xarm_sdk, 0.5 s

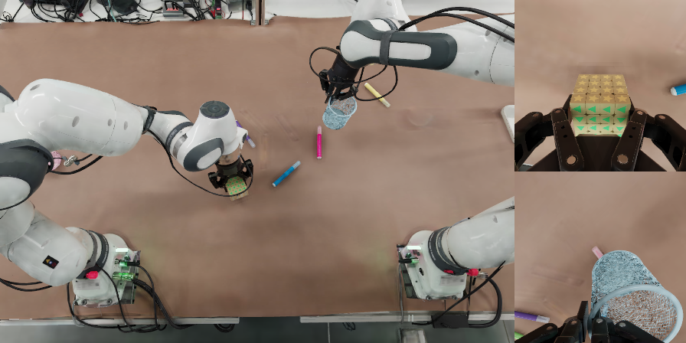R 456 -207 197, -23 18 -96, -61 -80 0, 6. L 213 101 73, -25 -8 -96, 36 -93 -1, 60. Camera -95 25 1038, 35 0 -94, -1 -100 -1
right.set_servo_cartesian([456.0, -206.7, 196.7, -180.0, 16.8, -37.3])
right.set_gripper_position(62)
left.set_servo_cartesian([212.7, 101.3, 72.8, -179.3, 15.2, 21.3])
left.set_gripper_position(602)

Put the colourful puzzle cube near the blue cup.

right.set_servo_cartesian([436.1, -122.3, 170.3, -179.9, 15.3, -39.1])
right.set_gripper_position(0)
left.set_servo_cartesian([214.4, 101.3, 73.0, -179.6, 15.3, 20.5])
left.set_gripper_position(499)
